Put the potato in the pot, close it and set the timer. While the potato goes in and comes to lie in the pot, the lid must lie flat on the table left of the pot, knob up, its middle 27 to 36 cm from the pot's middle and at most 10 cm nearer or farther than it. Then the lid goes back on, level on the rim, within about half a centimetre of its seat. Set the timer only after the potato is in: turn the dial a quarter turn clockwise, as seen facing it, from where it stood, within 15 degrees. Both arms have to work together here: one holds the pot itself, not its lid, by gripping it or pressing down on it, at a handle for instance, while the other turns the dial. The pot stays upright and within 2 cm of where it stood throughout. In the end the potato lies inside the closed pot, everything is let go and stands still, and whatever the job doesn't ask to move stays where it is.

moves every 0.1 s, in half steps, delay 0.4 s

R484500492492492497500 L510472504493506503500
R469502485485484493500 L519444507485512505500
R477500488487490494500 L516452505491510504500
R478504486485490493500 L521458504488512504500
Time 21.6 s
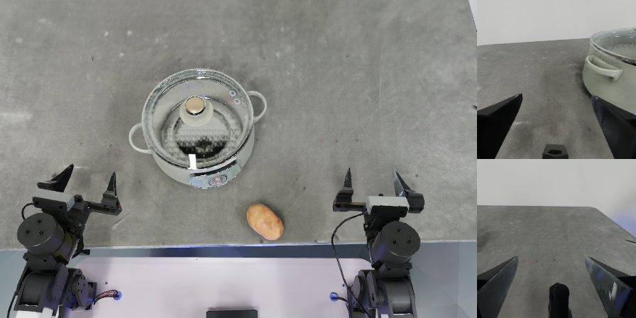C570 R567696313504524597600500496088 L423700315516529594598502482088

R473504483482486491500 L527454505481514507500
R468502480480484490500 L531434510483516508500
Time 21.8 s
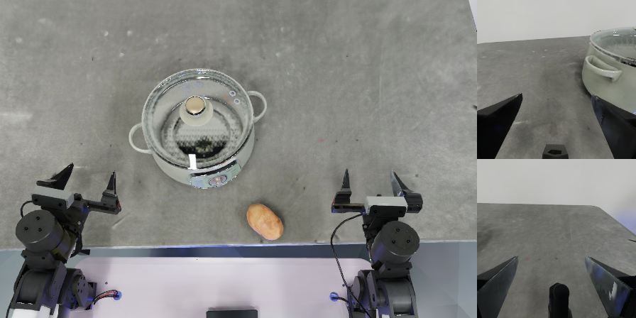C570 R564697312501527596600499500088 L424697316517533593598502481088

R464504478477482488500 L536442511480516509500
R463504477476482490500 L545450512478516509500
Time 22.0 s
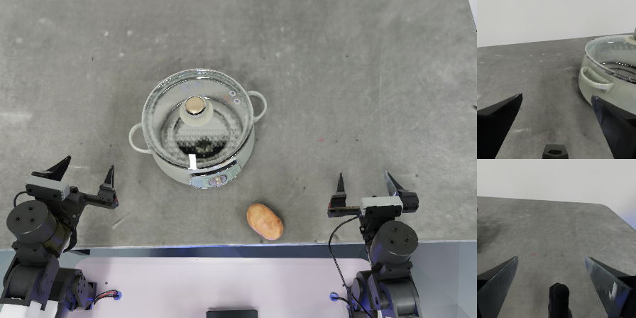C570 R562697311497530595600498504088 L425692316520536591598503478088

R468504480479484492500 L540460511480514509500
R463504477476482490500 L542468512481512507500
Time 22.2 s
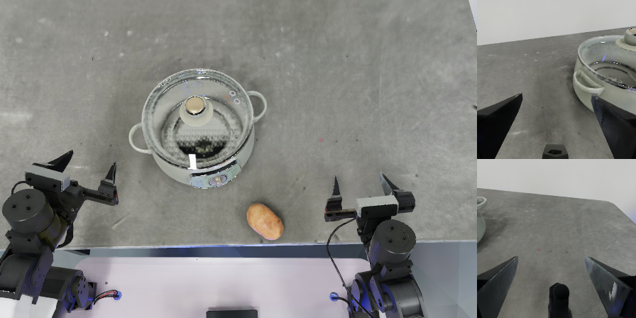C570 R558697309492536593599496510088 L428686317523541588596503473088

R456502472472478487500 L549472516481512507500
R448502470470476488500 L557476519481512507500
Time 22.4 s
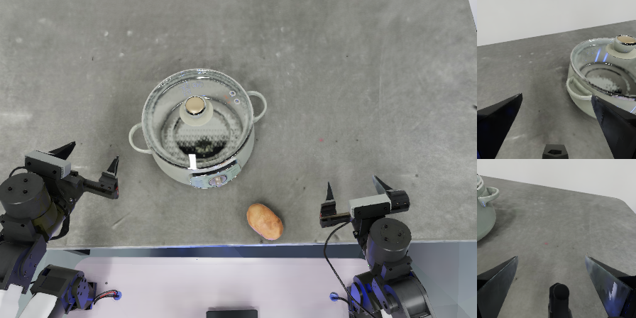C570 R554697307487543590598493518088 L432680319527547584595504468088

R451504469470476488500 L558482520481512507500
R448506470470476488500 L560490521482510505500
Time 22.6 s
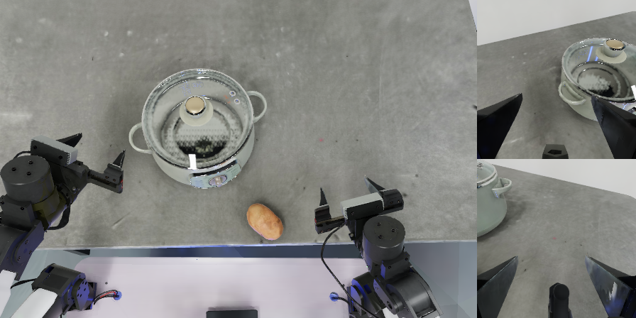C570 R550697305482549585596491525088 L436676320529553580593504463088

R446508469470476488500 L562496522482510505500
R443512467470474488500 L562500522485510505500
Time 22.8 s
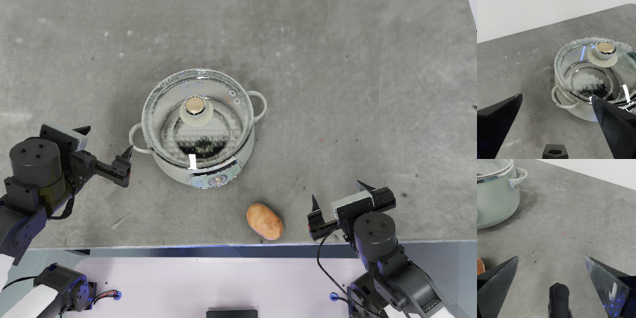C570 R545697302477558579593490534088 L441673322532558575591504458088

R443516467470474488500 L563502523485510505500
R446518469471476489500 L558504520488508504500
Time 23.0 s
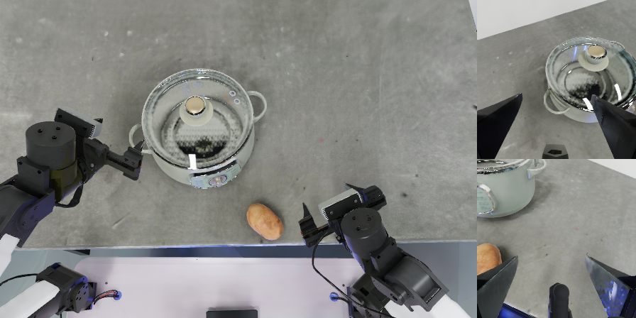C570 R540698299473566570589490544088 L447672325533563570589504454088

R453518473475480491500 L550504518491506504500
R460516477479484492500 L539502513491504504500
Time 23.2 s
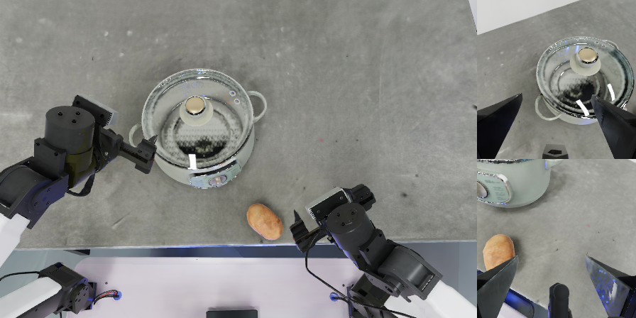C570 R535699296471573561585490552088 L453671327534568565587503451088

R478508486489492495500 L524500508493502503500
R482506491490494496500 L518502505494502501500
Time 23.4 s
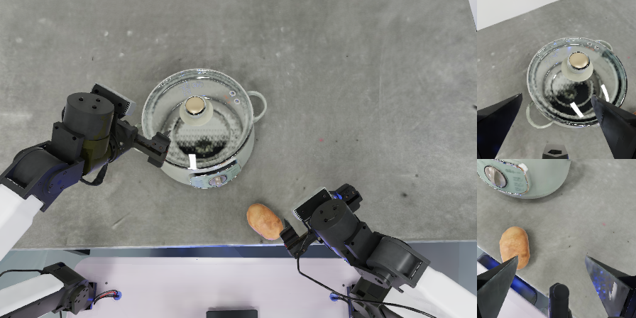C570 R530700293469580551579492560088 L459672329535571561585502448088

R482508491490492496500 L519502507494504501500
R480510490489492498500 L522502507494504501500
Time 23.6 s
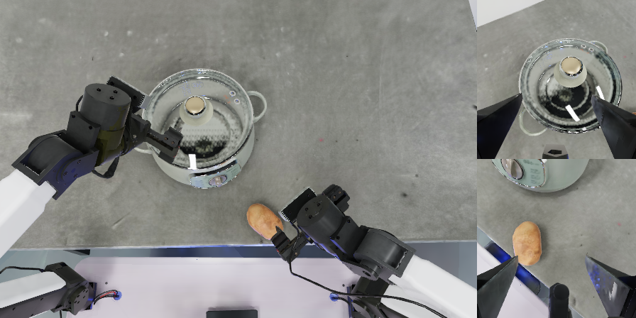C570 R525702291468585543575495566088 L463672331536573558584502446088

R482506491492492497500 L518502505
R483502494494494498500 L518502502497504501500
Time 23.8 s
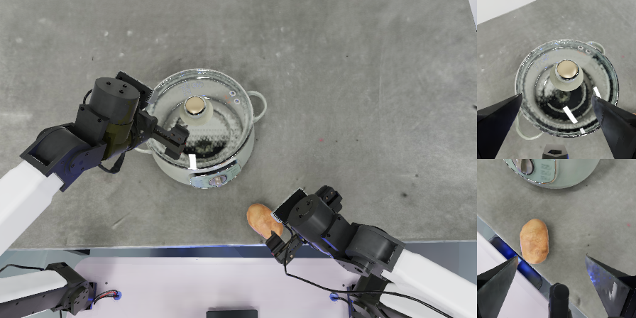C570 R523703289469587539573496569088 L466672332536574557584501446088

R484504495494494498500 L517502503497504501500
R484504495494494498500 L517502503494504501500
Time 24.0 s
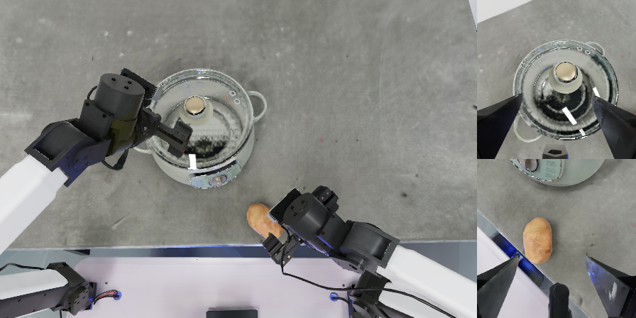C570 R522704288469588535571497570088 L467672333535575556584501445088

R483504494494492498500 L517502503
R488502497497496498500 L512502500
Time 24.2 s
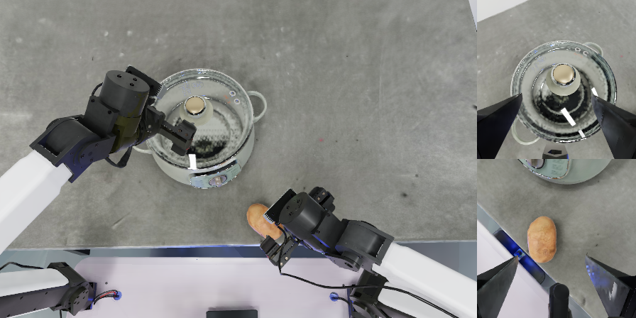C570 R521705287469589532570498572088 L468672333535576555583501445088

R493500500 L508502498
R496498502 L504502498
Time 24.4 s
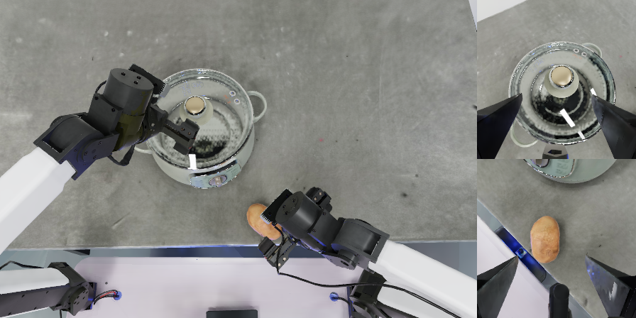C570 R519705287469590530568499573088 L470672334535576554583501444088

R499498502 L504502498
L504502498
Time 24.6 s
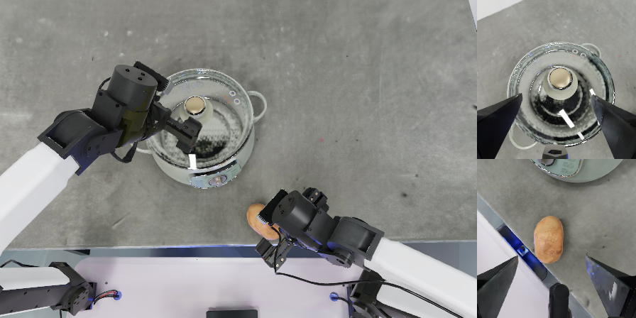C570 R518706286469591528567500574088 L471672334535577553583501444088

L504502498
L504502498
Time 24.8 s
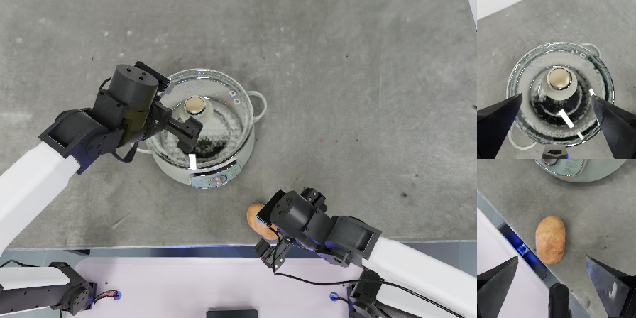C570 R518706286469591527566500575088 L471672334535577553582501443088

hold
hold
hold
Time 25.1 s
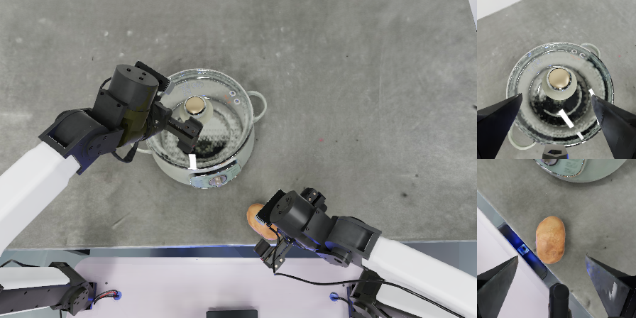C570 R518706286469591527566500575088 L471672334536577553582501443088

hold
R492524509500502500492 L510518514500500500480
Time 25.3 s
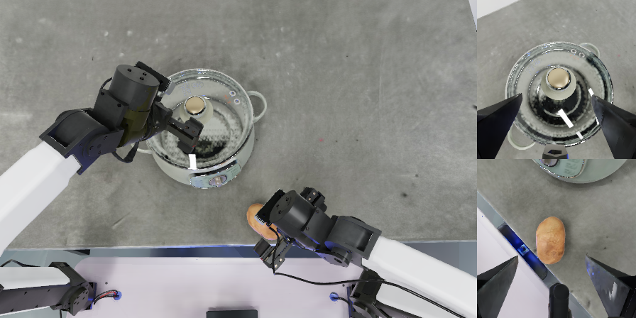C570 R518706286469591527566500575088 L471673334536577552582500443088

R483550515500502500492 L519538526500500500480
R478568519502504501495 L526552533500500500489
R476568520 L527550536
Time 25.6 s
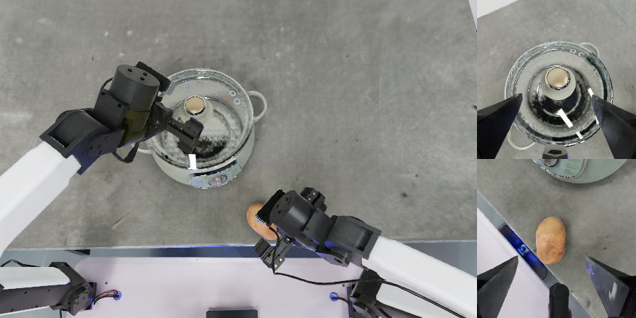C570 R518706286469591527566500575088 L471673334536577552582500443088

R478554519502504504500 L522540533
R482542517502504504500 L516530527
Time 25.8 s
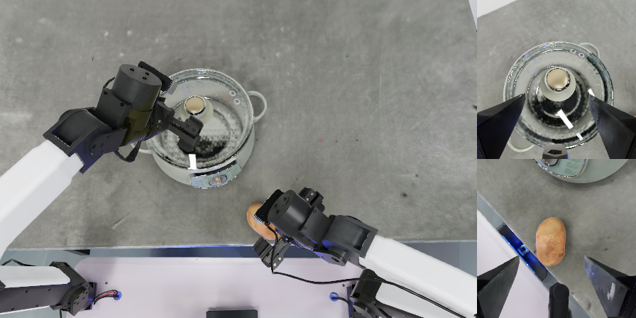C570 R517709287470592527567500575083 L472675335536578552582500443075

R485526512 L510518518
R491518506 L506514513
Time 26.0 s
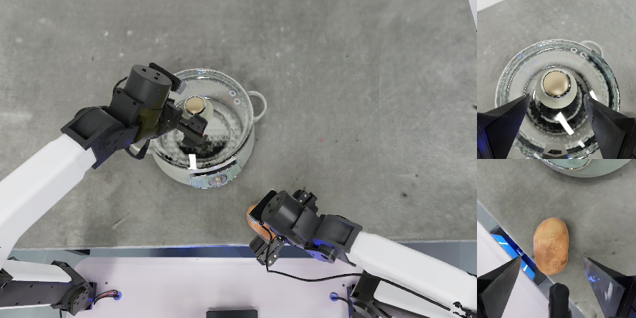C570 R515715288471592527567500574081 L475680338535578551582500443069

R497508505499502502460 L502508508503500499460
R502506501500502500460 L501504506501500498460
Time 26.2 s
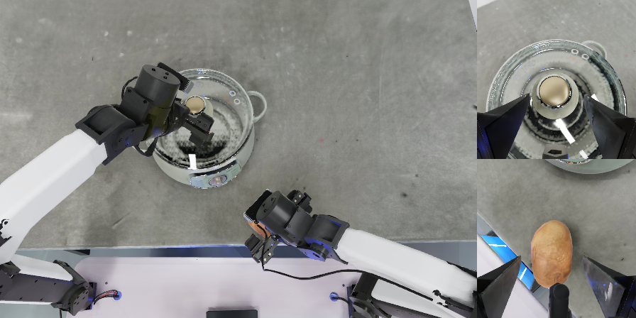C570 R513720290471592527568500573081 L477684341535578551582500443069

R501504498500502500460 L501500503500500500460
R501502498500500500460 L502500501500502500460
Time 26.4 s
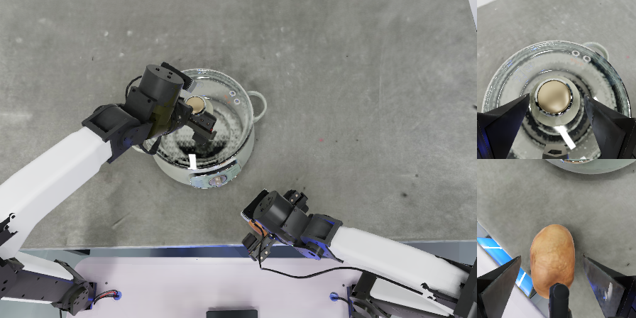C570 R512723291470591528568500573081 L478686342536578551582500443069

R501502498500500500460 L502500501500502500460
R501502498500500500460 L502500501501502498460
